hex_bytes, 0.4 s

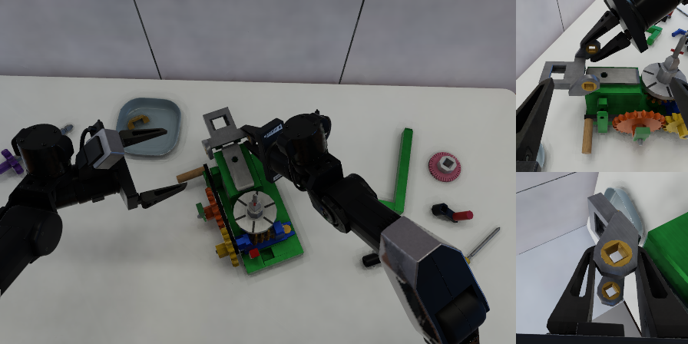R -17 761 376, -62 48 61, 19 85 -49, 31. L -142 681 297, 90 23 38, 39 1 -92, 97. Camera 894, 0 93 38, 100 0 0

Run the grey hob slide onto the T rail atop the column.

7F28257CD800800800FFF800800800800800800009
